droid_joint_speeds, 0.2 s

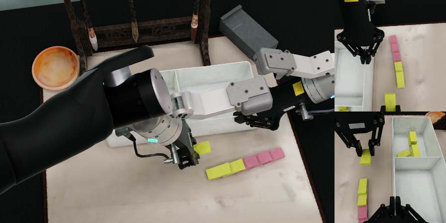R joints 68 40 -93 -54 47 -10 62, 490 -141 69, 0 76 -64, 100 0 0, 2. L joints -83 18 101 -82 -48 51 -32, 429 -43 95, 7 -35 -93, -100 -7 -5, 19. Camera 161 35 804, 44 -6 -90, -13 -99 0

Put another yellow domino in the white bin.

[0.00, 0.00, 0.00, 0.00, 0.00, 0.00, 0.00, 1.00, -0.28, -0.14, 0.22, 0.41, 0.20, -0.20, -0.41, 0.92]
